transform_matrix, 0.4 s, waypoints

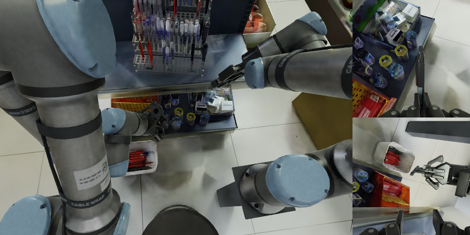R 353 -217 660, -4 75 -67, -36 61 71, 43. L 296 -6 474, 21 -45 -87, -94 -35 -5, 8. Camera -21 -15 1250, 41 -6 -91, -15 -99 0
right matrix: -0.933 -0.356 -0.041 0.353 -0.266 0.611 0.746 -0.217 -0.240 0.707 -0.665 0.660; gripper: 0.043
left matrix: 0.279 -0.936 0.215 0.296 -0.824 -0.348 -0.448 -0.006 0.494 -0.052 -0.868 0.474; gripper: 0.008

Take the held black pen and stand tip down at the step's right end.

right matrix: -0.934 -0.355 -0.041 0.353 -0.265 0.610 0.746 -0.217 -0.240 0.708 -0.664 0.660; gripper: 0.044
left matrix: 0.354 -0.870 0.344 0.315 -0.629 -0.494 -0.601 -0.130 0.692 -0.003 -0.721 0.589; gripper: 0.000
